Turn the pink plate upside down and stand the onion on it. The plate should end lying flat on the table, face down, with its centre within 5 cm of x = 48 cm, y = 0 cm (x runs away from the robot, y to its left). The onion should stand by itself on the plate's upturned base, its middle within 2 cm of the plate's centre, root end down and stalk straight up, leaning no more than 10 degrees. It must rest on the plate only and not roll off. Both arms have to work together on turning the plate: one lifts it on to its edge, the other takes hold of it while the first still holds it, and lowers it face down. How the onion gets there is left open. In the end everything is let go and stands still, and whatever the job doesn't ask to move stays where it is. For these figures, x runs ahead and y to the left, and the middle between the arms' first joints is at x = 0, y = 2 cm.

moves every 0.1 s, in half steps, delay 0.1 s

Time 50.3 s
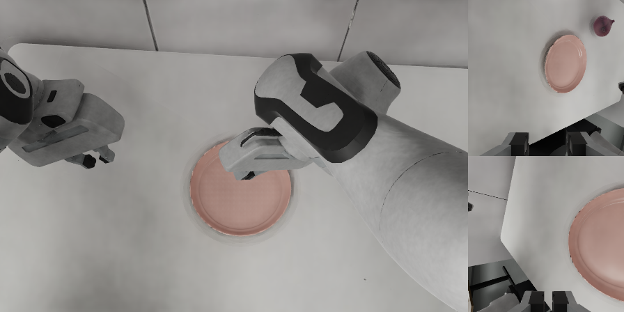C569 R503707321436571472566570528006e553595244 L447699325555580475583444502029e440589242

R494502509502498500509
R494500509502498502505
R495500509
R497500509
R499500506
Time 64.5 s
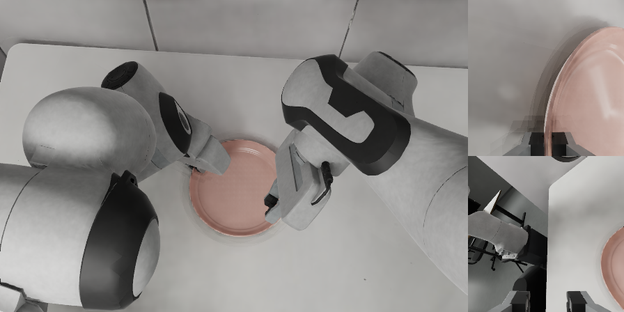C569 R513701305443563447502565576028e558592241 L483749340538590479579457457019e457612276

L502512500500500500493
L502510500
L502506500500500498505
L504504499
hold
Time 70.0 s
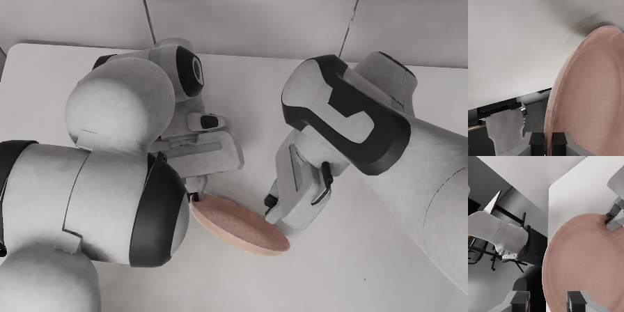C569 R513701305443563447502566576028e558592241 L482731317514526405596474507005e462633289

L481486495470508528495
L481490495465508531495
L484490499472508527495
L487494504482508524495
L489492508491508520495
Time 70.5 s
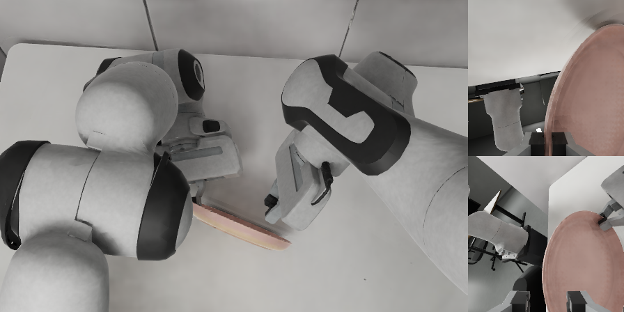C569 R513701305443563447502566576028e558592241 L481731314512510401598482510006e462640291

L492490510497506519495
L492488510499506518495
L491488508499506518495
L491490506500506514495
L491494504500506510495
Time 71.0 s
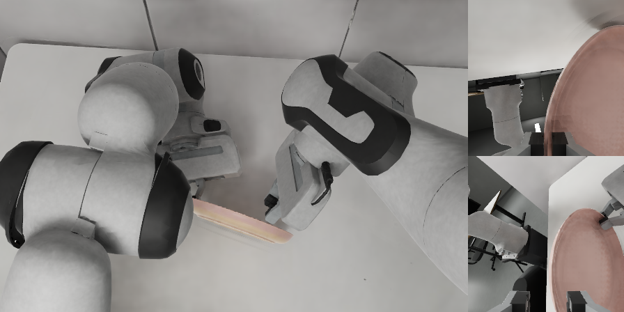C569 R513701305443563447502566576029e558592241 L481730315511509401599487509006e462642292

L492496501501506506495
L496498499
hold
hold
hold
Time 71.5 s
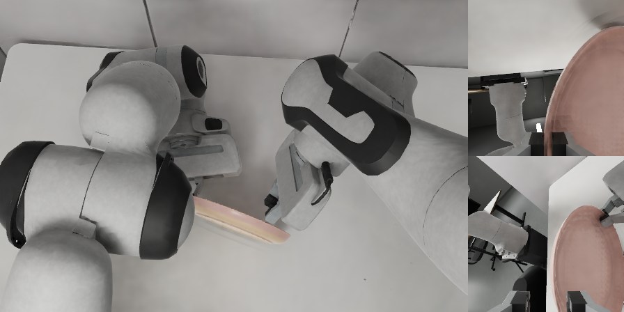C569 R513701305443563447502565576029e558592241 L480730316508510401599489507006e462642292

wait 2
R494510499500484500500
R487520498500468500500
R486520500500468498500
R482526503498478498496
R481530505498486498500
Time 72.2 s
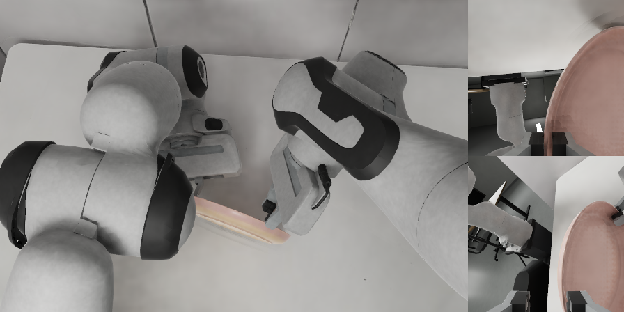C569 R512702302449564442494565576028e557593241 L480730316508510401599490507006e462642292

R485532505498490500500
R487532504498492500500
R489530506
R487530504
R486530502
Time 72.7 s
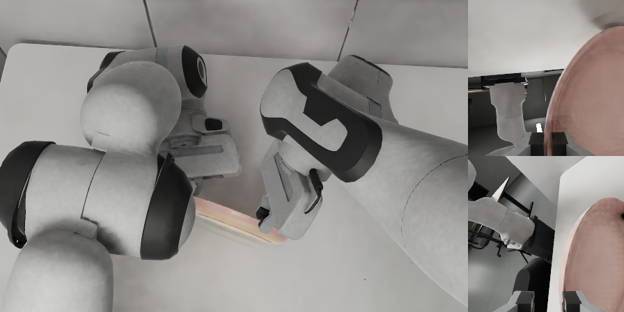C569 R510704300451563439492566575022e556593243 L480730316508510401599490507006e462642292

R487528504500498500496
R489526506
R489526506502498500492
R491524506
R491524506
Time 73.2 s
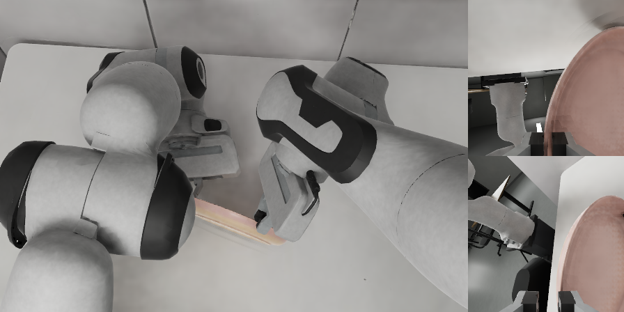C569 R510705300452563439492566575014e555594243 L479730316508509401599489507006e462642292

R491522506
R491522506
R493520505
R495516507
R497508507
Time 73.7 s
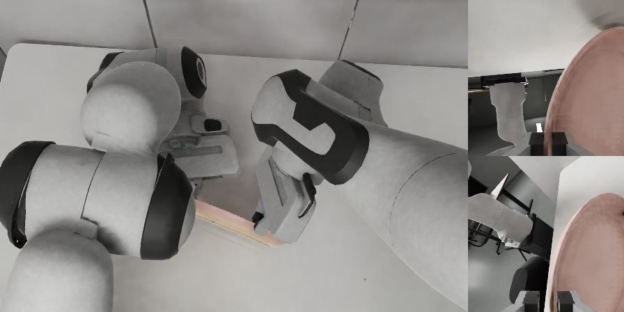C569 R509708300453564439491565575013e555594244 L480730315508509401599489507006e462642292

R500498510
R498492511
R498490511
R499492506498502502486
R498494500498502502486
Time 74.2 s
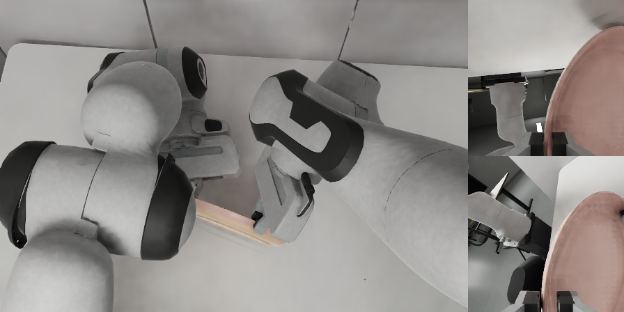C569 R509708301452563439491565575005e554595245 L480730315508509401599489507006e462642292

R500500500498502500495
R500500498498502500495
R498500498498502500495
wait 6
R500500498500500498514
R500500498500500498506
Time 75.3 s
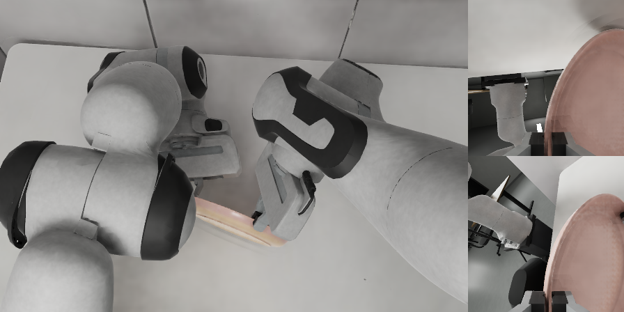C569 R509708301451563439491565575006e554595245 L480730316508510401599489506005e462642292

R500500498500500498505
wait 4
R502502500
R502504498
R502504498
R502504498
R502504498
R502504498
R502504498
R502502498502498500491
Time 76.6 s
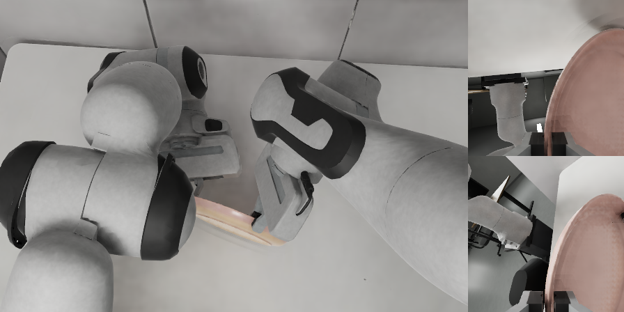C569 R508708301451563439491566575008e554595246 L480730315508510401599489506005e462641292

R502502498502498500491
R501502496500498500494
R501502496500498500494
R502502498502498500494
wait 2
L500500500500500500520
L500500500500500500520
L500500500500500500518
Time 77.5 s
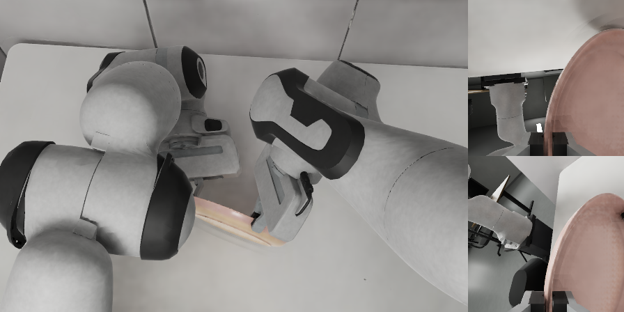C569 R508708301452563439491566575006e554595246 L480730315508510401599489507025e462641292

hold
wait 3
L488496524502500500504
L474492547506498499500
R507490505492504501494 L453482565513496496505
R510482510485510505494 L434476573519494495500
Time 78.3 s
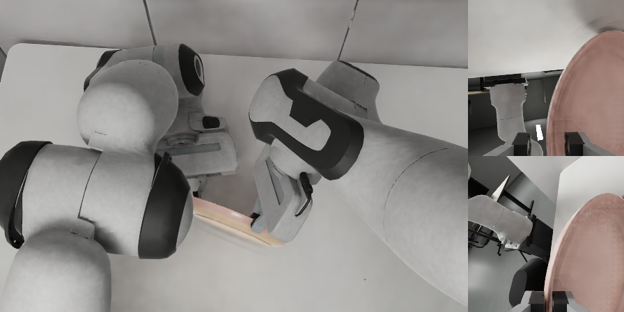C569 R508708300452563439491566575006e554595246 L478729319510512401599488508027e460641292

R513474516479514506494 L426474566519496495500
R515472526473518509494 L419470557525496491500
R513472536468522512494 L418466551532496488500
R507474541470522512494 L428468541532498488500
R507480552466522514494 L437462523538498487500
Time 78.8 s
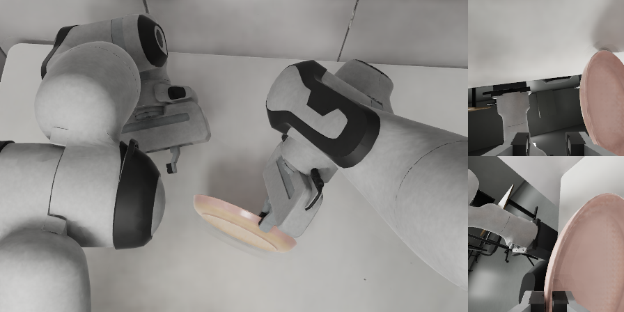C569 R512706301446554436495574567006e555597249 L465724330519527406597482514028e453636291

R508482557462524515494 L444460506542496486500
R514482565458526516494 L455456488548494485500
R517482572458528516494 L461450474550492485500
R522484575458528516494 L467446465550490483500
R522484577456526518494 L473446460551488481500
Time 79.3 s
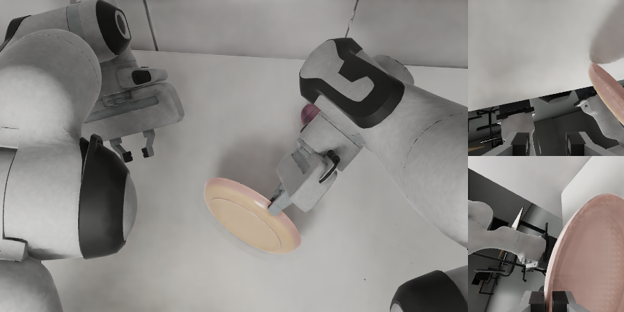C569 R515705308434537435499586551006e557603258 L456718333527552419595471513028e448620282

R522484577456526518494 L477448461551486481500
R524486579456526518494 L477450463551484479500
R524490577458526518494 L478450465551484479500
R524490577458524518494 L478452467553484478500
R523492573458524518494 L478452469553484478500
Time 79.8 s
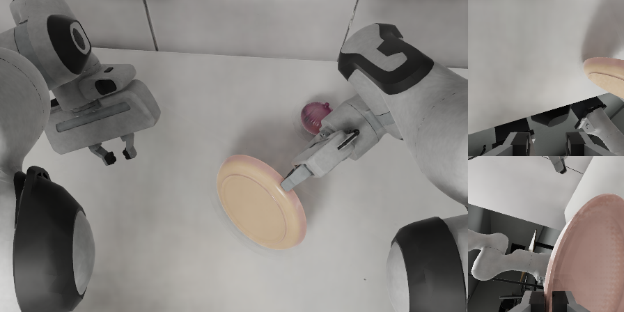C569 R520706318422517440499596529006e560611268 L451709329540571442590458510028e444601265

R523492571459524520494 L480452469553484478500
R516490558470516515494 L488462476540490483500
R513492550472514515494 L488466478536490485500
R510490547474514515494 L491470483532492486500
R508488545475514517494 L492474489532494486500
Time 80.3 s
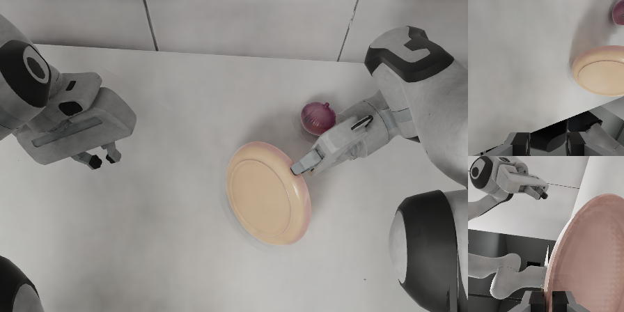C569 R524709325414503448497599512006e564619275 L448702326550579465585448506028e441591248

R507486541478512516494 L492478491527496489500
R509486539480512516494 L495484495519498491500
R509486537480512516494 L498488498513500494500
R509486537480512516494 L500492502509500494500
R511488537478512516494 L501496504507500495500
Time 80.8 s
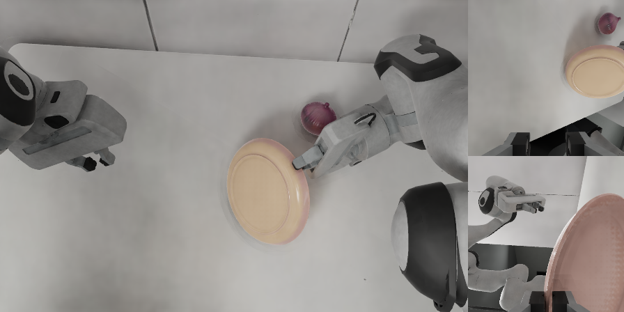C569 R525711328411495455494600502006e566623278 L447700324553580474584446504028e440589242

R511488537482510515494 L501496504507502495500
R508484533486506513494 L499496504507502495500
R507480529490504512494 L499496504505502495500
R505474528494502511494
R503472526496502511494
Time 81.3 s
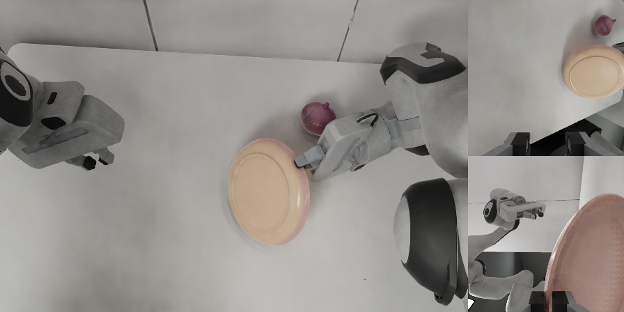C569 R526713329410491458492600496006e567626279 L447700324555580476582444502028e440589241

R503472526496502511494
R505474526496502511494 L504498499
R506480521495502509494
R505490515497502507494
R503498508
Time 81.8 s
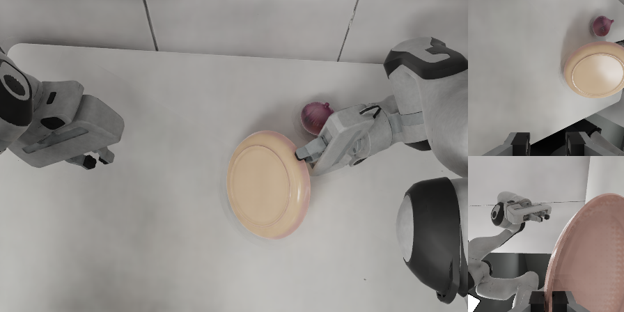C569 R526709332410487459488599494006e568626280 L447699325555580476582443501028e440589241

hold
R496502499
R496500499
hold
hold
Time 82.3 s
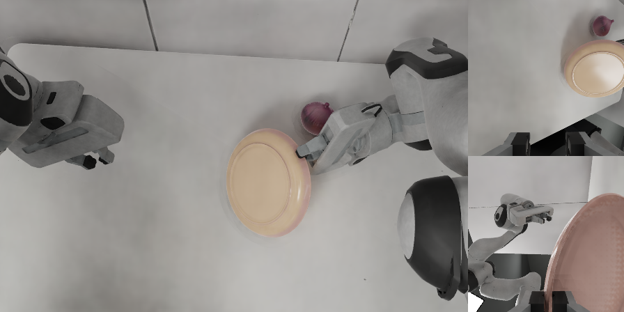C569 R526710332410485459487599494006e569628280 L447699324555580476582443501028e440589241

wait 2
R500508500
R500516500
R500518500501500496494
R500524500
R500526500
R500526500
R500524502505500493494
